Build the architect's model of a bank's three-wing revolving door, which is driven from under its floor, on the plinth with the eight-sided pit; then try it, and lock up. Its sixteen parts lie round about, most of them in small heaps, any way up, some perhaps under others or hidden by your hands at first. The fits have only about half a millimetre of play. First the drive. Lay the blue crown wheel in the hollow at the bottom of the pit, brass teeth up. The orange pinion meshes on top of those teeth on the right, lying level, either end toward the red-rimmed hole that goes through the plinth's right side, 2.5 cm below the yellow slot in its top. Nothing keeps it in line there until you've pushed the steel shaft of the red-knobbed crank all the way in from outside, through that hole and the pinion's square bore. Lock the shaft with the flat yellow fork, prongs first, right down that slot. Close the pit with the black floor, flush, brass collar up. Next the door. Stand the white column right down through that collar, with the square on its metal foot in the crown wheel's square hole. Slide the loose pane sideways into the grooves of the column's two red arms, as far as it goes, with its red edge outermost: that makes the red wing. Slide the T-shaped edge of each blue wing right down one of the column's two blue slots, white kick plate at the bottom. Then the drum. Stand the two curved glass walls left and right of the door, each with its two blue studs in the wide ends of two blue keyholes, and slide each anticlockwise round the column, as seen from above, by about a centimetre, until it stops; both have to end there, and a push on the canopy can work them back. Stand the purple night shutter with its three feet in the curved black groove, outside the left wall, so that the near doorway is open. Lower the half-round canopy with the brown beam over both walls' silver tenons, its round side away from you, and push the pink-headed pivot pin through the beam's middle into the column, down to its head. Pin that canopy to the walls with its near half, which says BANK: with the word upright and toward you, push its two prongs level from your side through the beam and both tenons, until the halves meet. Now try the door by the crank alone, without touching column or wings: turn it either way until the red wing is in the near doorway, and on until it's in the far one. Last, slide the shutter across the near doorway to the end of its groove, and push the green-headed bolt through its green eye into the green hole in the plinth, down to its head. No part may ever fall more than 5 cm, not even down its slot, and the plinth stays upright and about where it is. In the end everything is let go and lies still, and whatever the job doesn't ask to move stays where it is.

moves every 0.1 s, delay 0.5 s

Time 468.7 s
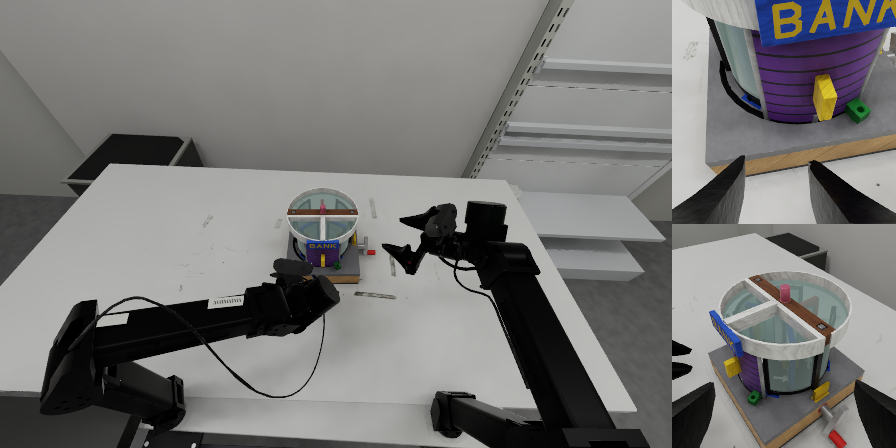C551 R532622349424539552557501582087 L482657336509559580599506484037

L476514491495522506500
L475514490495521507500
L474514488494521507500
L473514485493521506500
L474512481492522504500
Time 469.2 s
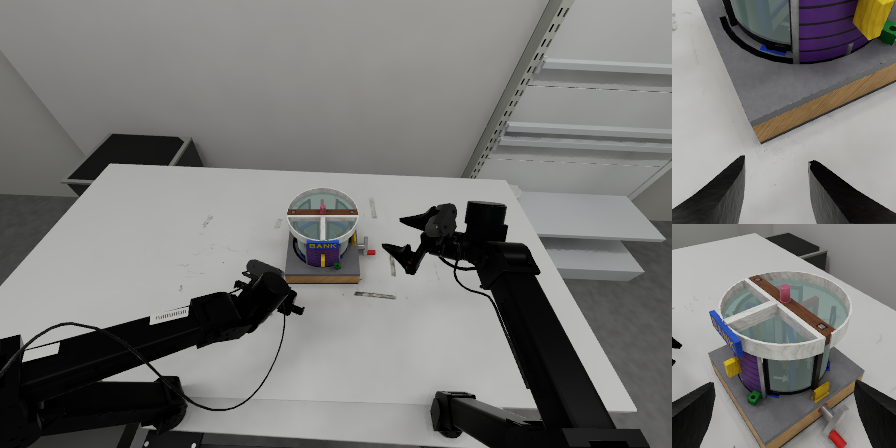C551 R532622349424539552557501582087 L466665333525568568590510457037

L475509478491522503500
L487504484494516501500
L489501480495516497500
L486497477496516493500
L491497479496514494500
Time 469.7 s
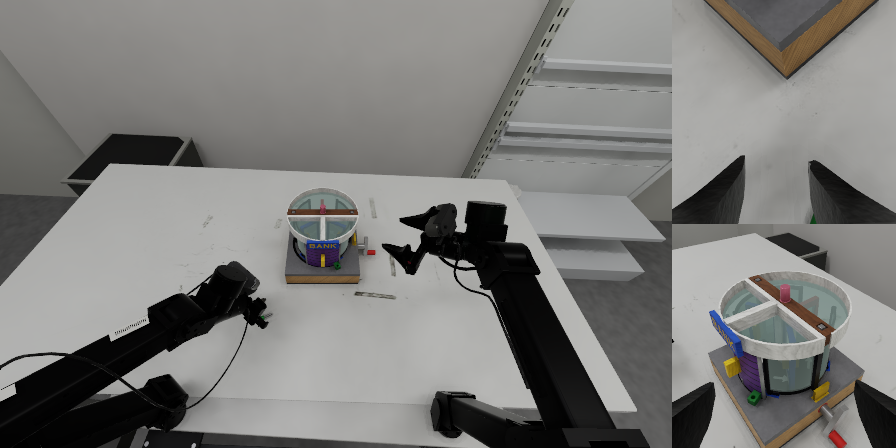C551 R532622349424539552557501582087 L449672328534578552573513433037

L498495480499514491500
L500491481502513487500
L502491483503511488500
L509496490503509491500
L513501497503506493500
